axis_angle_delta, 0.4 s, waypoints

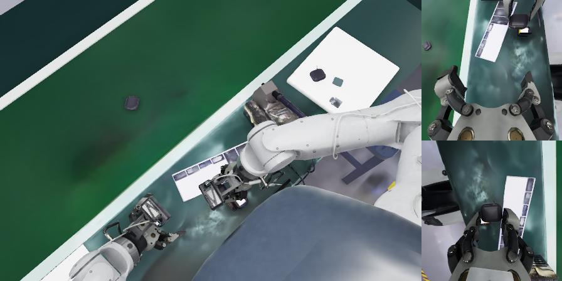R 299 -129 93, 10 49 -87, 98 -22 -2, 47. L 359 21 105, 14 -81 -57, -99 -6 -14, 121. Camera 189 18 1017, 25 -23 -94, -68 -73 0

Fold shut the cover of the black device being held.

right position: 0.8 -3.9 3.4; rotation: 0.02 -0.13 -0.99 7.4; gripper: 3.7
left position: 0.1 0.1 0.2; rotation: -0.32 -0.77 -0.56 0.2; gripper: 12.0
